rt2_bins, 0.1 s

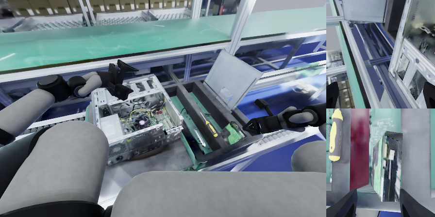R 427 -334 188, 39 38 -84, 32 -91 -26, 45. L 517 184 383, 56 -72 -41, -25 32 -91, 89. Base. Camera 63 62 693, 69 0 -72, 0 -100 0

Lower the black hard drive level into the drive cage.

0 129 126 121 134 135 126 127 128 128 128 128 128 128 3 128 128 128
